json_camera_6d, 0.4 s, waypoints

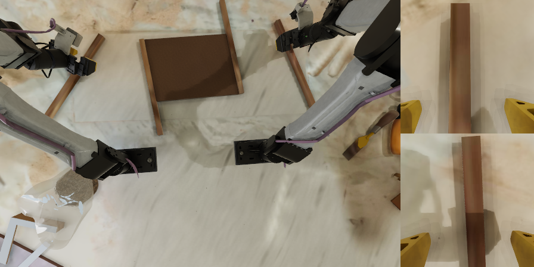R 351 -367 662, -19 -32 93, 93 -36 6, 80. L -443 -288 637, 25 -42 87, 86 51 0, 81. Camera 673, 4 -3 -100
{"right": {"position": [0.351, -0.367, 0.662], "rotation": [-0.311, -0.878, -0.365, 0.932, -0.357, 0.064], "gripper": 0.080}, "left": {"position": [-0.443, -0.288, 0.637], "rotation": [0.447, -0.747, -0.492, 0.859, 0.512, 0.002], "gripper": 0.081}}

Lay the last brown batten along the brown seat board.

{"right": {"position": [0.356, -0.368, 0.674], "rotation": [-0.327, -0.854, -0.404, 0.925, -0.377, 0.048], "gripper": 0.081}, "left": {"position": [-0.448, -0.286, 0.640], "rotation": [0.449, -0.730, -0.516, 0.854, 0.521, 0.007], "gripper": 0.081}}
